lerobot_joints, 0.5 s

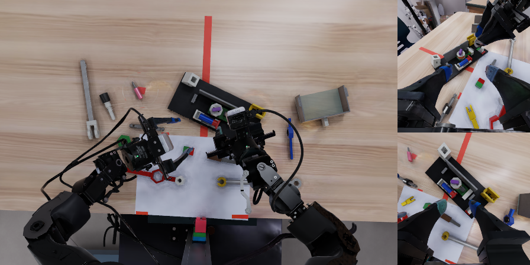R joints 20 30 -52 89 42 -23 -41, 318 -54 92, 53 27 -81, 36 -93 -8, 46. L joints -26 -44 68 71 -28 -21 -22, 292 58 106, 44 -81 -39, -89 -45 -7, 69. Camera 222 20 1209, 7 0 -100, 4 -100 0
{"right_j1.pos": 20.3, "right_j2.pos": 30.1, "right_j3.pos": -51.7, "right_j4.pos": 89.4, "right_j5.pos": 42.4, "right_j6.pos": -22.6, "right_j7.pos": -40.7, "right_grip.pos": 49, "left_j1.pos": -25.5, "left_j2.pos": -43.9, "left_j3.pos": 68.2, "left_j4.pos": 71.5, "left_j5.pos": -27.7, "left_j6.pos": -21.0, "left_j7.pos": -21.6, "left_grip.pos": 73}

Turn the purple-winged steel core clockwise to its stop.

{"right_j1.pos": 33.9, "right_j2.pos": 14.3, "right_j3.pos": -53.2, "right_j4.pos": 73.2, "right_j5.pos": 36.6, "right_j6.pos": -31.1, "right_j7.pos": -60.7, "right_grip.pos": 49, "left_j1.pos": -14.6, "left_j2.pos": -44.5, "left_j3.pos": 65.9, "left_j4.pos": 63.9, "left_j5.pos": -25.6, "left_j6.pos": -16.3, "left_j7.pos": -46.6, "left_grip.pos": 74}
